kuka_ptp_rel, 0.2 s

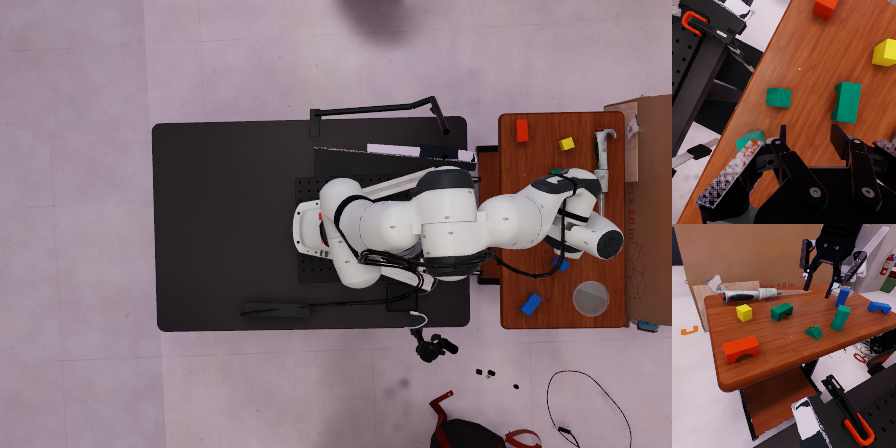R joints 15 21 -13 -123 28 133 42, 525 75 88, -14 26 -95, 87 49 1, 54. Camera 9 69 2018, -3 -3 -100, 100 2 -3

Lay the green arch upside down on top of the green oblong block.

PTP_REL {A1 -4.52, A2 5.29, A3 1.84, A4 6.84, A5 4.96, A6 -7.43, A7 -2.34}
GRIP(53.8)
